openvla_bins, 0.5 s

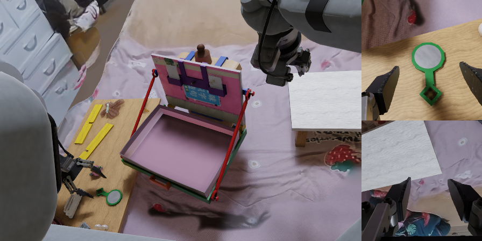R 280 -124 705, 44 19 88, -84 -27 48, 48. L -274 222 926, 79 58 22, -40 75 -53, 71. Camera 860, -22 -64 -74

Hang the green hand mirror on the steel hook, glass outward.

128 128 128 128 128 128 123 140 139 132 127 128 131 181
